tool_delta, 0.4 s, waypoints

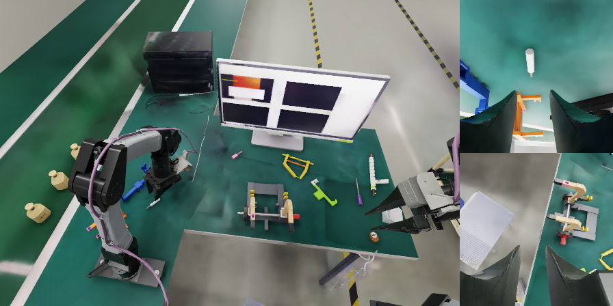R 287 487 203, -85 53 -2, -13 -17 98, 27. L -265 810 438, -11 98 -16, 68 -4 -73, 35. Camera 869, 0 79 61, 100 0 0

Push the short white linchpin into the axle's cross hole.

R500500499499499500499 L503497508504492499501
